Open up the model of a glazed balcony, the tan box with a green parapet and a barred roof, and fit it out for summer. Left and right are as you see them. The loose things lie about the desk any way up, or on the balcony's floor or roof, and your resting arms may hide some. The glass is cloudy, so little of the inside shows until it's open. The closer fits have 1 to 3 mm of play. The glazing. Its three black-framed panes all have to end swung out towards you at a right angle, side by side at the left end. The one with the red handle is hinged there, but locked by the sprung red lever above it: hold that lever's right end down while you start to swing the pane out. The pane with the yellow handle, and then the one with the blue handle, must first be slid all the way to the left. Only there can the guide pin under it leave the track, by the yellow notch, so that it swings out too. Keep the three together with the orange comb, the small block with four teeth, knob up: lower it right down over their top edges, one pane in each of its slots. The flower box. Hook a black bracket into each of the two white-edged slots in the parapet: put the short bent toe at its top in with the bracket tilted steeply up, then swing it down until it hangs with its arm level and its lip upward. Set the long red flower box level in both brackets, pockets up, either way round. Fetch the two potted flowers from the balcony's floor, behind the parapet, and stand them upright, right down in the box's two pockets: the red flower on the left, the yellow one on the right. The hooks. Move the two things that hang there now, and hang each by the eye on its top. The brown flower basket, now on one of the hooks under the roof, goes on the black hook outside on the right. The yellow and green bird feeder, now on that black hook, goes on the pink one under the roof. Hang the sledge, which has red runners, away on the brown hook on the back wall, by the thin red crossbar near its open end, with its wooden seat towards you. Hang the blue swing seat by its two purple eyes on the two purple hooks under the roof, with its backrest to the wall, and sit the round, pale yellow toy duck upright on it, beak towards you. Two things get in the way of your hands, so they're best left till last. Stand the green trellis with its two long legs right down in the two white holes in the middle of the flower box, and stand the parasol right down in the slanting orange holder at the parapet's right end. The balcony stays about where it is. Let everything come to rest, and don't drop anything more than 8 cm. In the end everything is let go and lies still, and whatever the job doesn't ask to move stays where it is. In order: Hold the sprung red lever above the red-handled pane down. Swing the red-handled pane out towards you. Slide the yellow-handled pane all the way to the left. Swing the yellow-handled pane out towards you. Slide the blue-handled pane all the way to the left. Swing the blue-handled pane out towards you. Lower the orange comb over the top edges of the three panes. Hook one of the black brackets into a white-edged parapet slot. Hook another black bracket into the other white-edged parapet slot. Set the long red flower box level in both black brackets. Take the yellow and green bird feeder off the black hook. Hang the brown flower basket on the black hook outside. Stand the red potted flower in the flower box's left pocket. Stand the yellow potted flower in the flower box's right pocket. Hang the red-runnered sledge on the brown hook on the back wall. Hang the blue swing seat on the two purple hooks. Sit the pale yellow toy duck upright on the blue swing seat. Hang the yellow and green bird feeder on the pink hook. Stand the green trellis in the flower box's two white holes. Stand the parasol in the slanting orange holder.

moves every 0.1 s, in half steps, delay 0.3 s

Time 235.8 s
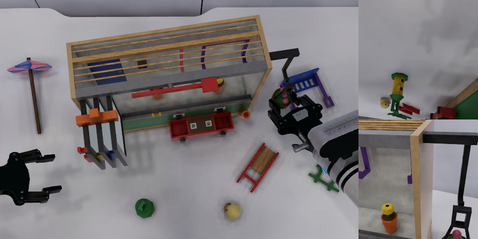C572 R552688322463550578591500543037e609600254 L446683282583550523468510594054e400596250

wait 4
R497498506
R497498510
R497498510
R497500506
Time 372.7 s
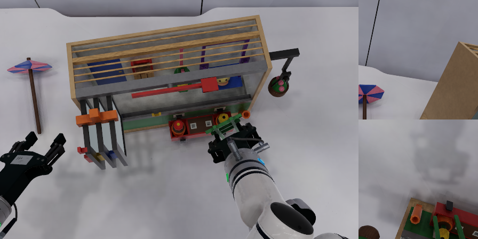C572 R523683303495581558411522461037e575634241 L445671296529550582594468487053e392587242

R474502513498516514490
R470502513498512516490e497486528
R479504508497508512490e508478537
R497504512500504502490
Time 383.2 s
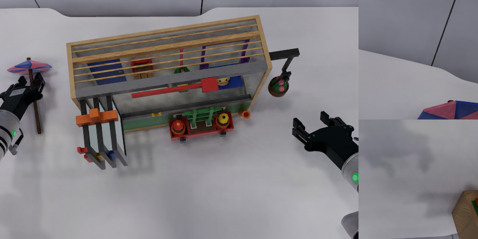C572 R563684310473564572404491473049e622602224 L419709340505554584596475510033e415614251

L500502498500500500467
L500502498500500500479
L500504498498500500493
L500502498498500500493
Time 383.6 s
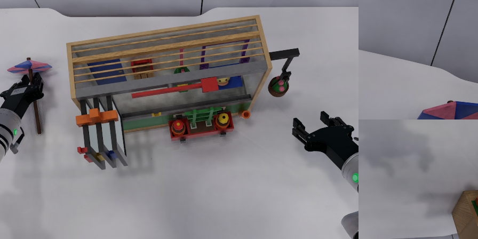C572 R563684310473564572404491473049e622602224 L419709341505554584597476510015e416615251

L500502498500500500493
hold
hold
L500490498
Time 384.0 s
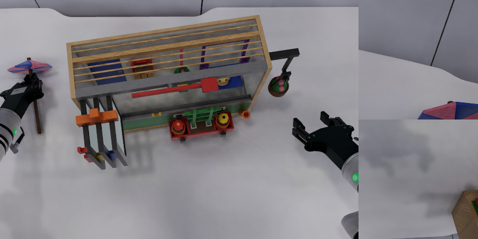C572 R563684310473564572404491473049e622602224 L419709341505554584596476510008e415615251

L500476498
L498460504
L493448511
L491462511
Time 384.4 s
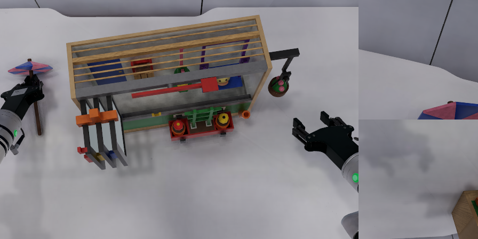C572 R563684310473564572404491473049e622602224 L420709340506555584597476509008e414614251

L493480509
L497492506
L499494506
L499494506
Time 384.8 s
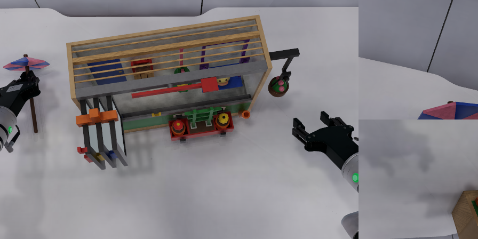C572 R563684310473564572404491473049e622602224 L420703340505555584597476510008e410607253

L499494506
L500496504
L500496502
hold
hold
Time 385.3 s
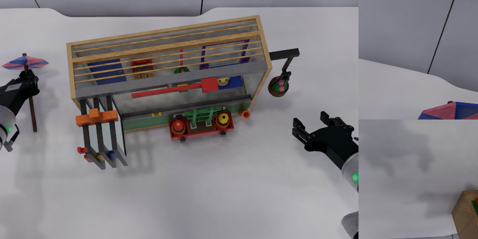C572 R563684310473564572404491473049e622602224 L419702340505554584596476510008e410607253

hold
hold
L505486489
L513474475500502500493
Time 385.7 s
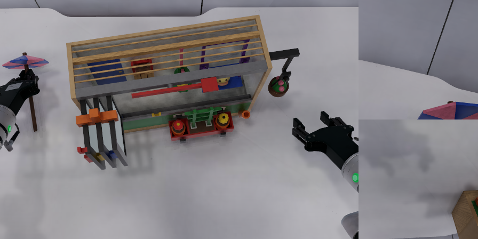C572 R563684310473564572404491473049e622602224 L419702340505554584597476510008e410607253

L519480456502504498493
L523490442504504498493
L525504436500504500493
L527506437500504500493
L527508435502504498493
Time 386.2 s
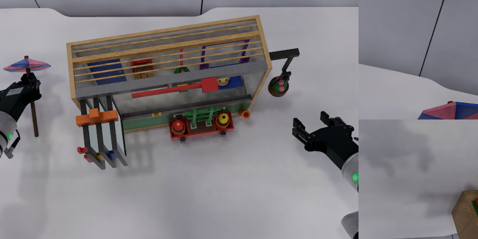C572 R563684310473564572404491473049e622602224 L423698335507552585597475507008e406604252

L532514429500506498493
L521512454
L521510456500502498493e493518473
L528508445502504500493e492524465
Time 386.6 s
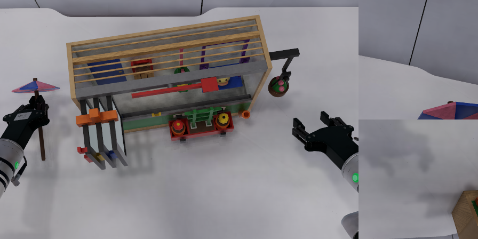C572 R563684310473564572404491473049e622602224 L429699322510551585597475503008e404606248

L539518426498506498493
L523512454
L523510454500502498493
L530508445502504498493
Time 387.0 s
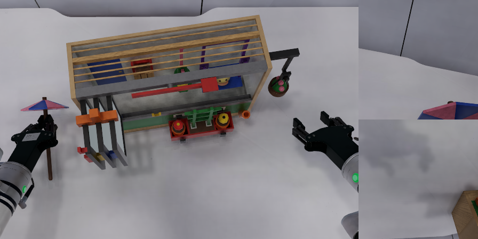C572 R563684310473564572404491473049e622602224 L434700312513550585597475500008e403610243

L543518426498506496493
L525510455
L529510457498502496493
L536508448498504498493
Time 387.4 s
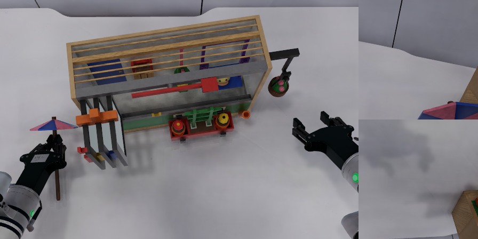C572 R563684310473564572404491473049e622602224 L440702303516549585597474497008e403614238

L546514431496506496493
L527508457
L533506459498502496493
L544502453500504496493
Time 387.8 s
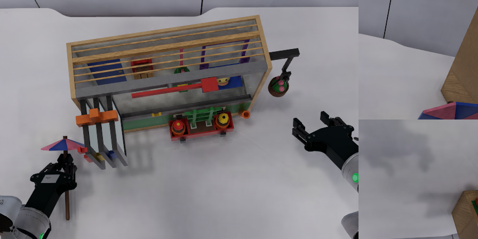C572 R563684310473564572404491473049e622602224 L446703293519550585596472495008e404617234

L559506440499506492493
L537504462499504494493
L541500474499504494493e506512479
L555496474499504492493
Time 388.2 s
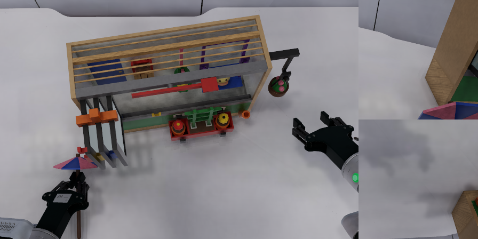C572 R563684310473564572404491473049e622602224 L453704284522549584595470492008e406621229

L574496466497504488493
L577494480495504487493
L579490495496504485493
L576490505498504486493
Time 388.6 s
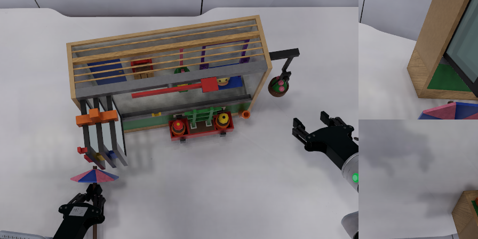C572 R563684310473564572404491473049e622602224 L462704279527548583593465490008e408625226

L550494502499504492493
L541502509499504492493
L538506516499502492493
L540506517499502492493
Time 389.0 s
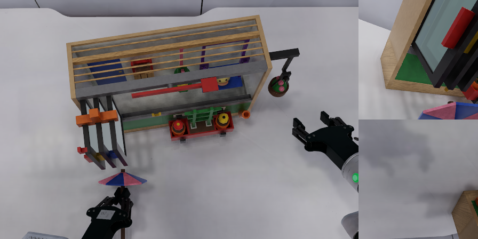C572 R563684310473564572404491473049e622602224 L476702278533547582590457488008e413628226

L533504510499502494493
L518512504
L508518501
L504518498
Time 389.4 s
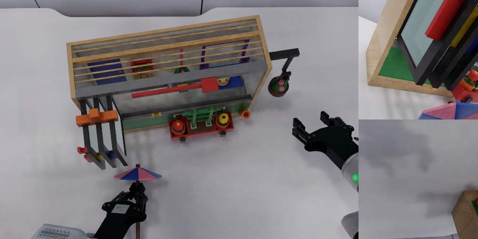C572 R563684310473564572404491473049e622602224 L483703280537546581587453488008e416629228

L506516497
L504514496
L504514496
L505514494
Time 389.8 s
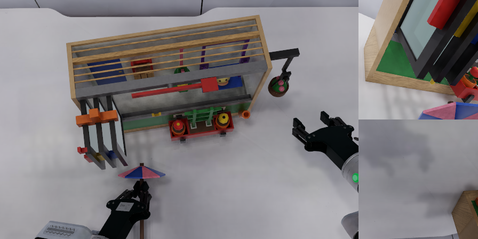C572 R563684310473564572404491473049e622602224 L484706281537546581587452488008e418631228

L505512494
L505506494
L503504494
L503504494
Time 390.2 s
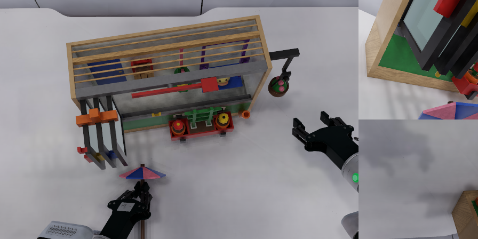C572 R563684310473564572404491473049e622602224 L484708282537546581587452487008e420632227

L503504494
L503504494
L503504494
L502504496
L502502496
R481504490494500503500 L502502496498500500522
R462508480485498504500 L502502496498500500522
R442506475481496504500 L498500502500500500517
R438506477479496504500 L497496506
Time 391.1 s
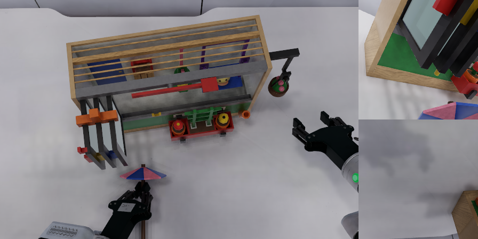C572 R563684309473565571404490473049e622602226 L485709281537546581587452487010e420632227

R438506477481494506500 L500496504
R438504477481494504494 L498496502
R437508473479496504494 L496494498
R427508470479494506500 L496496496
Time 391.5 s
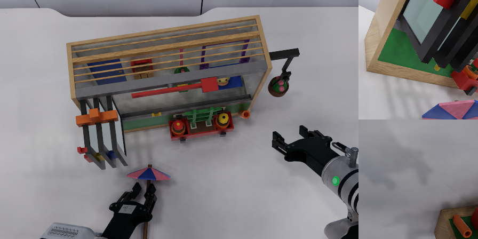C572 R552687303469574561405483473049e620599236 L485709280537547580587452488028e420632227

R452504482487496505500 L496498496
R452504482485496504500 L497498494
R445512472479496504500 L495496489
R427510468477494505500 L495494487
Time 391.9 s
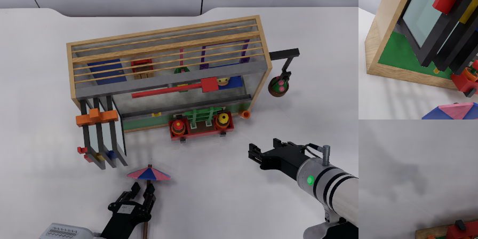C572 R541689297466580549407477473044e615598247 L484708280537546580587452487028e420632227

R454506483488496503500 L497496492
R454506483488496503493 L493494491
R447514472481496504493 L489492487
R425510465477494505495 L488490483
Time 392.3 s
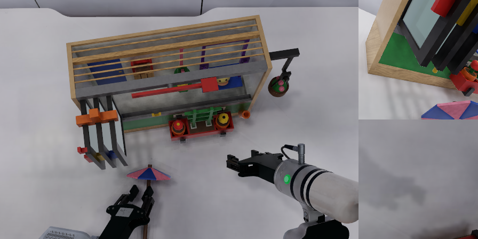C572 R530691292462585537408470474044e609597256 L484707279537546580587452487028e419631226

R452506479485496504500 L491494489
R450504480485496504495 L478490498
R447514472480496502500 L464482502500498502500
R425510465477494505500 L453476505
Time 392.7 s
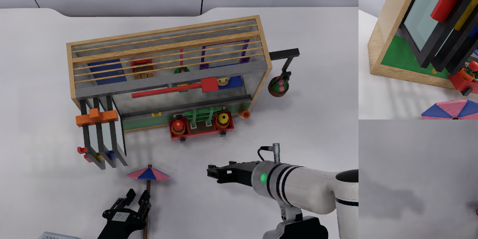C572 R521693287460588526409465477038e601596264 L482706276537546580587452487028e417630225

R452506479487496505500 L472486503
R452508480487496505500 L463482508500498504500
R445516474481496504500 L451472509
R423512469477496505500 L434466515498496504500
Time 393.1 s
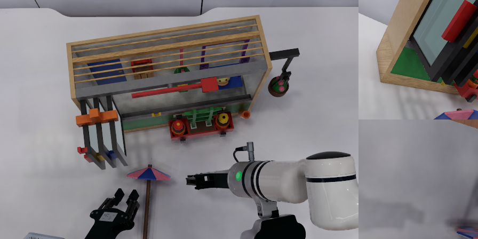C572 R511696282457589513411460479034e592595270 L476702277536546581587452488028e411627226

R450506478486498502500 L457478509e466470498
R451510484488498503500 L458476511500498504500e466468496
R448520482484496502500 L447470510
R432520478479498506500 L434464517500496504500
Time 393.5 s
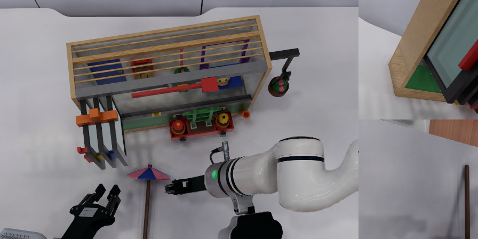C572 R500698278455589502412456482034e582594274 L467697278534548581588454490028e405621228

R448520480485500504500 L440466517499498506500
R470524483490500501500 L450472514
R481520488 L456478511500498504500
R485516490 L467482508
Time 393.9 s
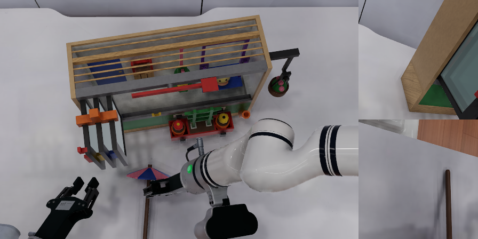C572 R490701276453588492414452484034e573598275 L458691281532549581589455492028e398613229

R489512491496500500500 L475486505
R493506493 L481488504
R496504496 L485490504500500502500
R498502496 L485490504
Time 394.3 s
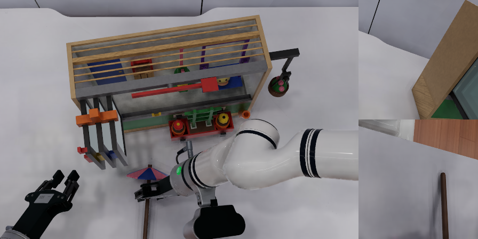C572 R487705274453588489414452485034e569602274 L450687283530550581590457493028e394606230

L486492502
R498500496 L488492503
R498500496 L490492503500498502500
L492494501
